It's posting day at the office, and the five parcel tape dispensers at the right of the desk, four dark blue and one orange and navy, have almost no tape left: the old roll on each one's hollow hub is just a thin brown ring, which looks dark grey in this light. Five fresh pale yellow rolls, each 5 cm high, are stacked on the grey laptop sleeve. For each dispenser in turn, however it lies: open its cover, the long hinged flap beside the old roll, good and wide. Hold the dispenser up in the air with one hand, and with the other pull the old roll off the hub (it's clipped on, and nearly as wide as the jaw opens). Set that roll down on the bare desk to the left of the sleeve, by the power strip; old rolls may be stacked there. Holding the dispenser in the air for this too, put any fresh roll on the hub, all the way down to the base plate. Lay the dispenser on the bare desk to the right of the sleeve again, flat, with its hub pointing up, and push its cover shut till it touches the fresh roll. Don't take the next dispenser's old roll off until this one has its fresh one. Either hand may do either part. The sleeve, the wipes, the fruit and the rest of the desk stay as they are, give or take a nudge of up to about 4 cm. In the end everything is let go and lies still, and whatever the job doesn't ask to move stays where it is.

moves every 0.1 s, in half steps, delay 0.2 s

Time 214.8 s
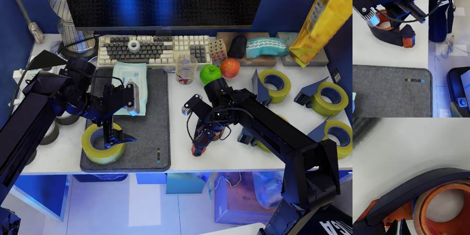C559 R533702353477596519567501575000 L484662338571570508511500401087

R480512516504490503500
R473502513504482503500
R467498510502474502500
R467500501500472502500
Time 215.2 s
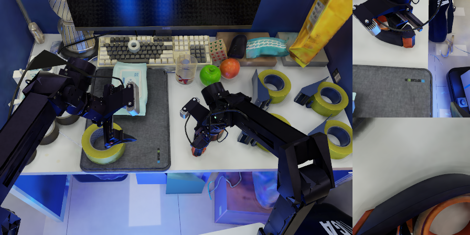C559 R531705355477595519564500577000 L484662338571570508511500401087

R466502495500472502500
R471500490500474502500
R475500491499478504500
R489470494499486504500
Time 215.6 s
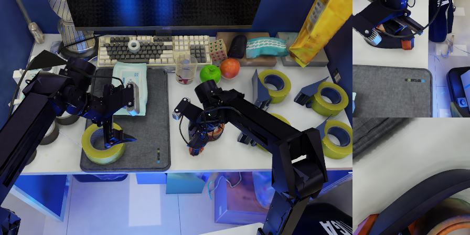C559 R526705355475595516551500586000 L484662338571570508511500401087

R500442498499494504500
R517442487509498518500
R530460471514500529500
R535480466519502537500
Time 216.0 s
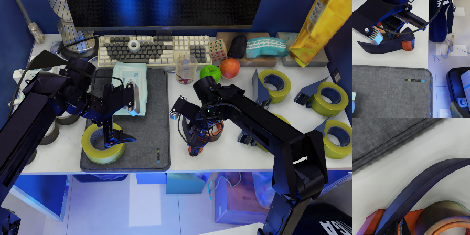C559 R526698353470594516547500588000 L484662338571570508511500401087

R526482473523500539500
R516482483524500542540
R511484488527500540540
R506480491527500540540
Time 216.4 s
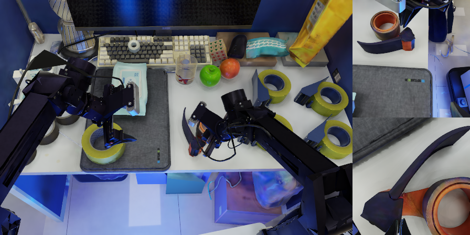C559 R534696346451583527550502587010 L484662338571570508511500401087

R506476491527500540530
R506462483525500540517
R508452473525502538507
R505452476520500531500
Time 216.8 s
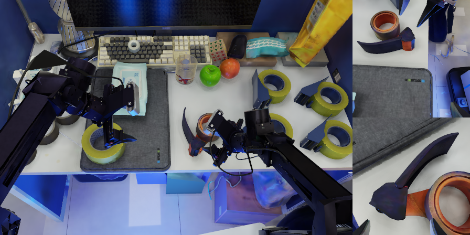C559 R537694342435566539552501585057 L484662338571570508511500401087

R502460480515500526500
R498476489507498516500
R496488497505498507500
R498494502
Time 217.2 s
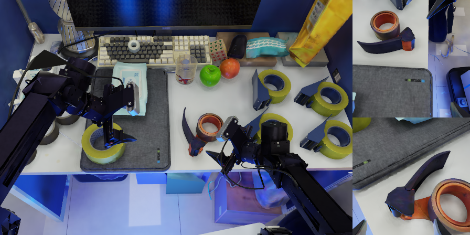C559 R538687338427551545553501585058 L484662338571570508511500401087

R497494504
R497494504
R497496504
R498496502
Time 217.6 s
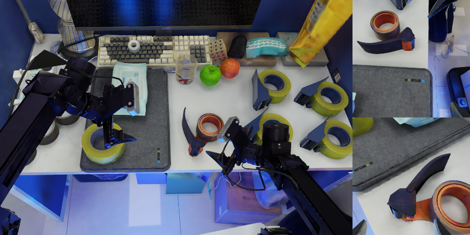C559 R538687338427551546553500585058 L484662338571570508511500401087

R498496500
hold
hold
hold
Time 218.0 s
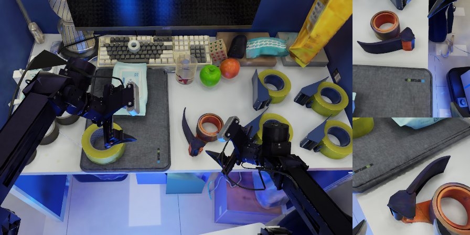C559 R538686338426550546553500585058 L484662338571570508511500401087

R497502505493502494500
R496504509488506487500
R495512515480510476500
R497518516475514471500
R499520516474516468460
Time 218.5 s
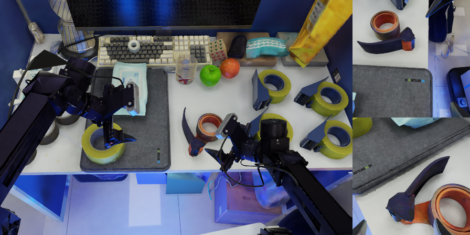C559 R536686340430557544554501584058 L484662338571570508511500401087

R501520515472516466460
R501520515472516466460
R502520513472516466473
R502520511474516468487
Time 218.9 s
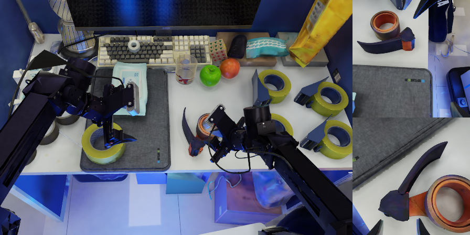C559 R534688344446575539561503579013 L484662338571570508511500401087

R502516509475514471500
R505514505482510476500
R505512503484510478500
R505512505484510476500
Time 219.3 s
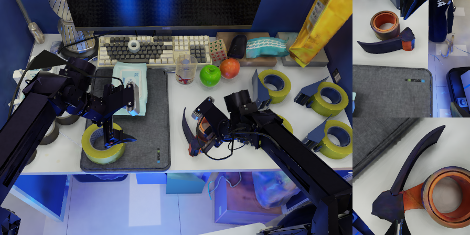C559 R533690346461587531567503575000 L484662338571570508511500401087

R503510505484510478500
R505510503486508481500
R508508502487508481500
R508506500493504486500
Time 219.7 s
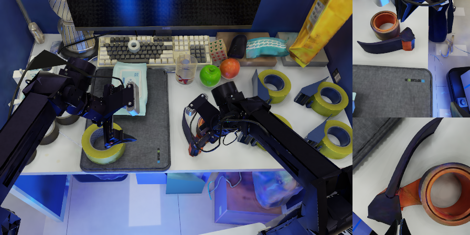C559 R532691348472593524570503571000 L484662338571570508511500401087

R509504496496502491500
R509502496
R507502497
R506502499
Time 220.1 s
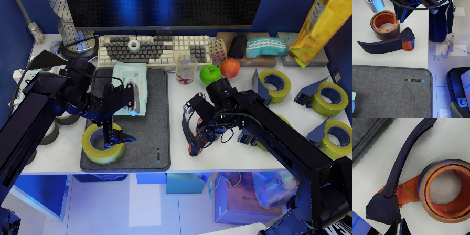C559 R532691348476595522571502570000 L484662338571570508511500401087

R507504497
R504502499
hold
hold
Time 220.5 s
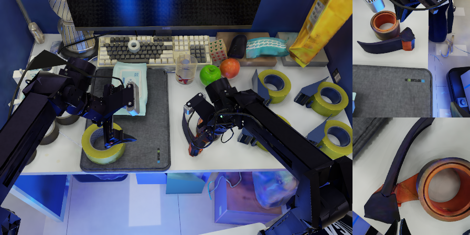C559 R533692348478595522572501570000 L484662338571570508511500401087

hold
hold
R487508516
R471518531
R464530538
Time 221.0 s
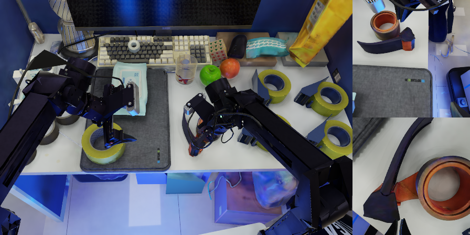C559 R533692349479595521572501570000 L484662338571570508511500401087

R464536538
R477540524
R489538514504502501500
R496538507
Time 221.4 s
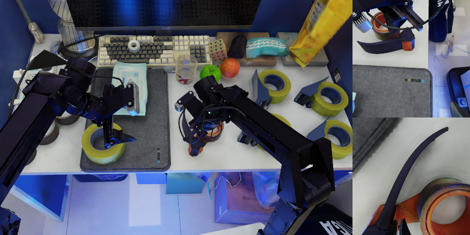C559 R526699354479596520572501570000 L484662338571570508511500401087

R497538505
R487524504502490502500
R479510502502480502500
R478500500502468502500
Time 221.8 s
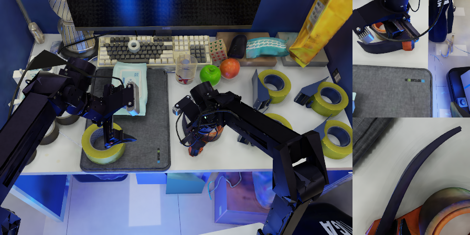C559 R526706355479596521572500570000 L484662338571570508511500401087

R480498498502462502500
R485500493500468502500
R489500492498476502500
R499470496500486502500
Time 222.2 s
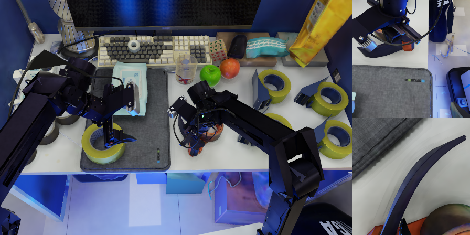C559 R523706355475595518558500582000 L484662338571570508511500401087

R507440497501492504500
R523440478509498516500
R537458459517500528500
R538478455521502535500
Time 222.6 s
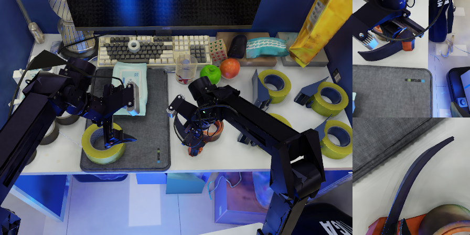C559 R524698353472594518554500584000 L484662338571570508511500401087

R525480466525500538500
R512480480527500538540
R504482489529500539540
R502480488529502539540
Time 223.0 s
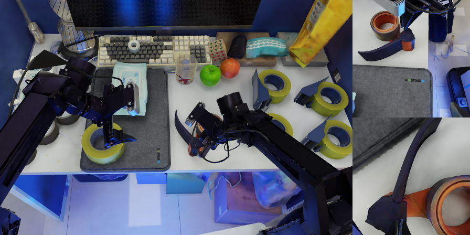C559 R532696345454584530556501583009 L484662338571570508511500401087

R502472488529502540531
R502460480527502538517
R503454474527500538507
R500458478522500531500
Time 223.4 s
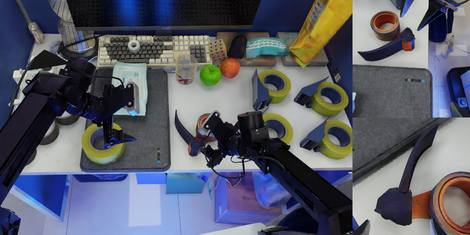C559 R534693341439566544559500581058 L484662338571570508511500401087

R500466482516500524500
R498478491509498514500
R496488497505498507500
R496494499
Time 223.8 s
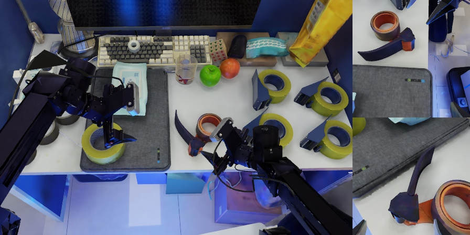C559 R535687338431551551559501580059 L484662338571570508511500401087

R496496499
R498496500
hold
R498498498
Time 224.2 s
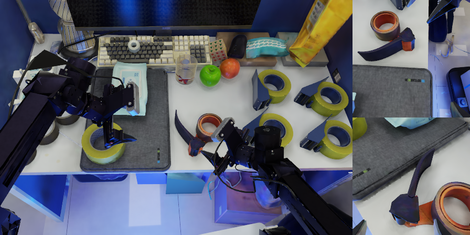C559 R535687338431551551560501580059 L484662338571570508511500401087

hold
hold
hold
hold
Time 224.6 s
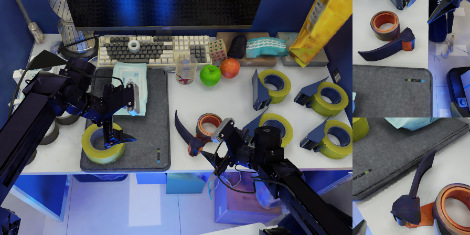C559 R534687337430550551559501581059 L484662338571570508511500401087

R493524507
R483546513
R480556516
R483546521
R488536520
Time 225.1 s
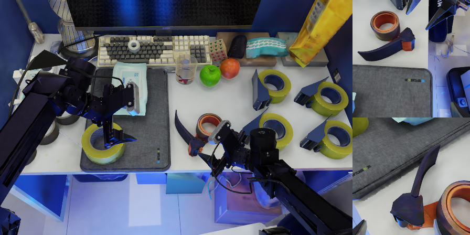C559 R532694338429550549558502581059 L484662338571570508511500401087

R495518515
R495514513
R492518511
R492522511
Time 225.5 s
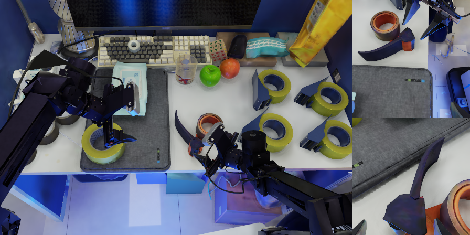C559 R530699341429549550558501581059 L484662338571570508511500401087

R494516509
R496512509
R496512509
R494514509
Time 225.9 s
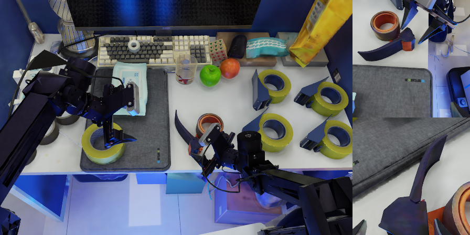C559 R528702342429549550558501581059 L484662338571570508511500401087

R494514509
R496508509
R500504508500502498460
R501500506500502498460
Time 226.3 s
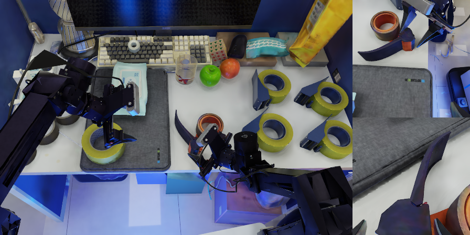C559 R527704343429550550558501581059 L484662338571570508511500401087

R502502502500500498460
R502502502500502498460
R502502502500502500460
R502502502500502500460
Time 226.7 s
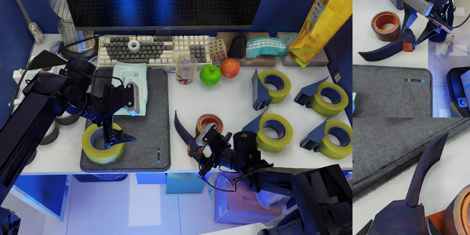C559 R527704343429550550558501581044 L484662338571570508511500401087

hold
hold
hold
hold
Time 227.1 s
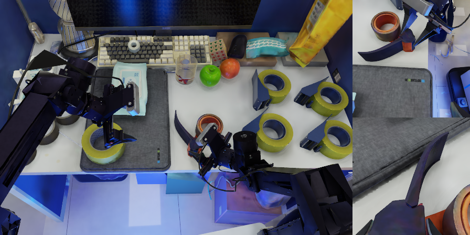C559 R527704343429549551559501581044 L484662338571570508511500401087

R502488500
R502474500
R496450497500496500490
R492430498502490500490
R484426489504478501490
R478430477502466498490
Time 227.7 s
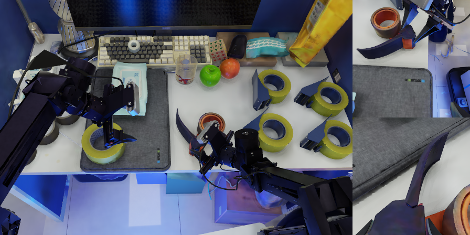C559 R527697344430551551559501581044 L484662338571570508511500401087

R472436468502458498490
R469440461502454498490
R466454456504452499490
R464462454504452499490
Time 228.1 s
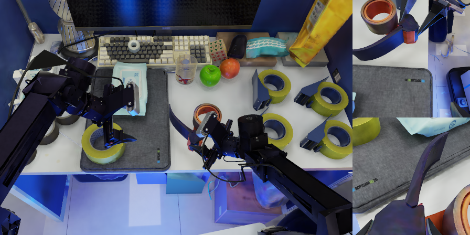C559 R524687340423553536542499591044 L484662338571570508511500401087

R464476454504452501490
R465482452504452501490
R467492452504452501490 L505506505503504496500
R466494454504452503490 L510510510503510495500
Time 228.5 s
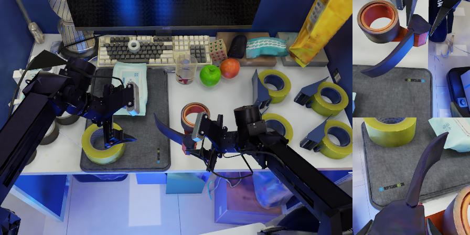C559 R519684334419556516517497598044 L484662338571570508511500401087

R470498457503452505490 L521520518506520489500
R471498460503452505490 L526528522507528485500
R480492469501468506490 L518518512504520489500
R485488474500474508490 L517514507504518489500
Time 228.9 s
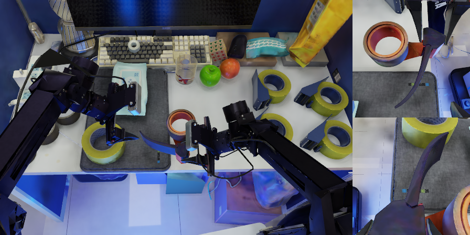C559 R515686328420560495490495599044 L487666341575566503501503400087

R486484479500474508490 L518510510505518487500
R484486478498474508490 L520516512504520489500
R486484481498480510490 L513514507502514492500
R487484483498484510490 L510506502502512492500
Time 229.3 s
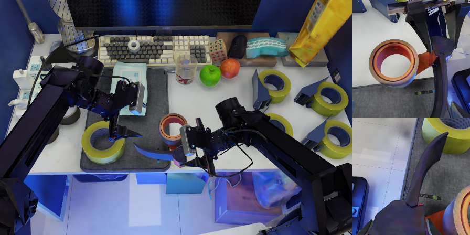C559 R513687325423561485476494597044 L489669344579561497491506401087

R489482485498486510490 L510504502502512492500
R489482485496486509490 L511508504502512492500
R489484485496486509490 L510510502500512492500
R487484483496486509490 L510508502500510492500
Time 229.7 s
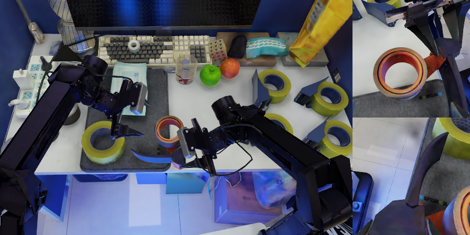C559 R513688325424562479469494595044 L491671346581559493485509402087

R487482483496486509490 L510508502499510494500
R490482488496490509490 L506502499499506496500
R492482490496496509490 L503500495
R492482490496498509490 L503498495
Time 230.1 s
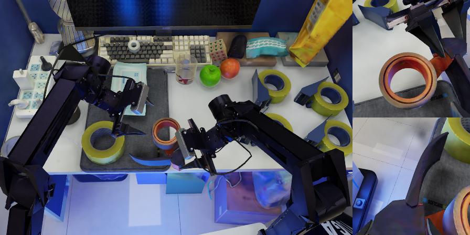C559 R512688324426562474463494593044 L492673347582557490480511403087

R491482492496498509490 L503498496
R491482492496498509490 L503498496
R491484492496498509490 L503498496
R495488495499500506490 L501498496
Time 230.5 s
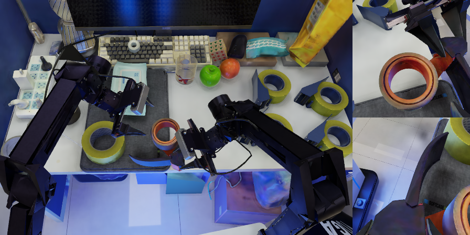C559 R512687323425561473462495592044 L492673347582556489480510403087

R496492497
hold
hold
hold
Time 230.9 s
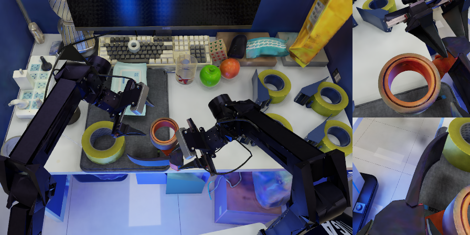C559 R511686322424559473462494592044 L493672347582556489480510403087

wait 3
L515520499500502498500
L527540495
L538550495505504497500
L541544498507504495500
L535536501507502497500
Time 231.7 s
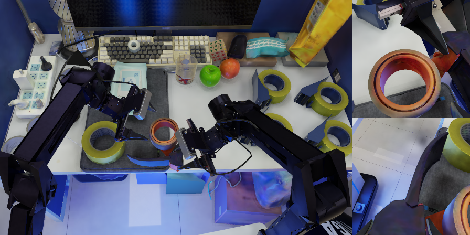C559 R511686322424559473462493592044 L496681345582555486478508403087

L530532502
L526526501
L527522499
L527518497
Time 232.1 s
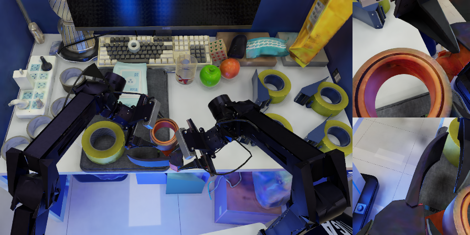C559 R511686322424559473463495593044 L501688345583554486477511403087

L527516497
L516512499
L508508502
L502508502500498502460
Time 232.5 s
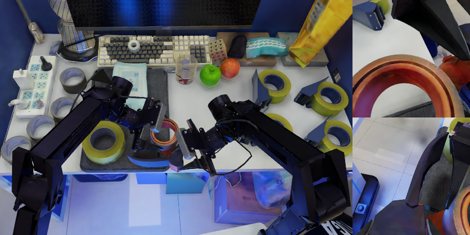C559 R511686322424559473462495593044 L505690344584553486477512403087

L502506502502498502460
L502506502502500502460
L500506502501498504460
L500506500499498504460
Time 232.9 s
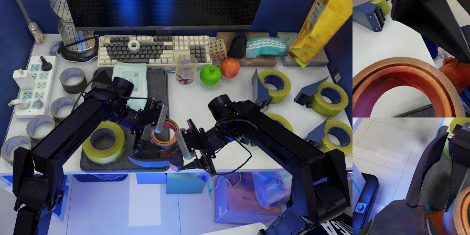C559 R511686322424559473462495592044 L506690344584553486477512403087

L500504500
L500500502
L498494500
L498488500501498504490
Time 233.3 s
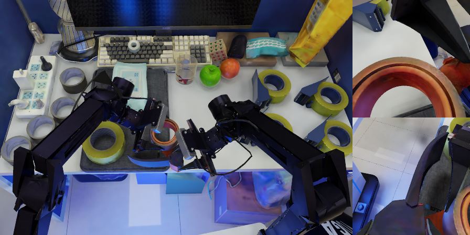C559 R512686322424559473462495592044 L506690344584553487477512403087

L498480500
L498474500
L498466498
R502504500 L501460496500500498490
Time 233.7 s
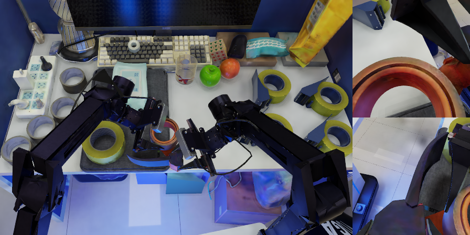C559 R511685322423558473462493592044 L505689344582556487477512403087

R504508499 L501450494
R506510499 L503442495501500494490
R508512500497500493490 L506434493502502492490
R511516498496502489490 L508424491502502490490
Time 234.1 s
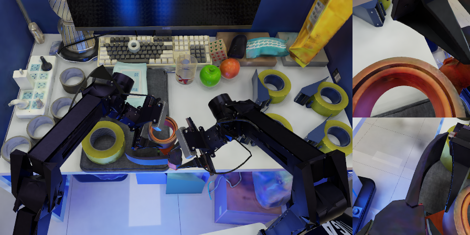C559 R510683323421556473461490592044 L504686345580559489478511403087

R511522496496502489490 L509416487502504488490
R513524496495502487490 L511408484503504484490
R515526495493504484490 L513396484504506478490
R505502495 L504410489505504487490
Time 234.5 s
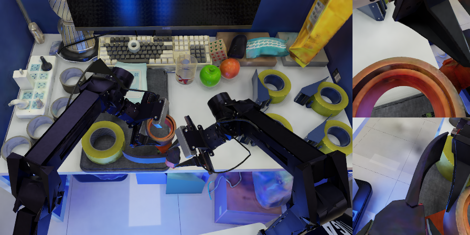C559 R510685323423558473461491592044 L503679344578562489478511403087

R492484500502498511490 L500452492500502492490
R489484502502498511490 L500476492497502493490
R490486500502498509490 L501488496497502493490
R493490503503498507490 L503486496499502494490
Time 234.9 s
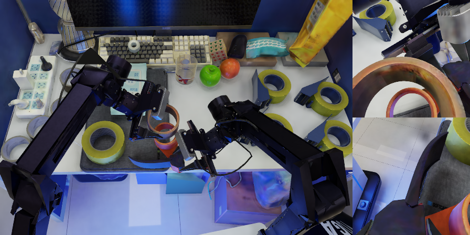C559 R512687322425560472462496593044 L504669343580559490478514403087

R498494502 L502486498500502492490
L502488498500502492490
L502488498501502494490
L502492500
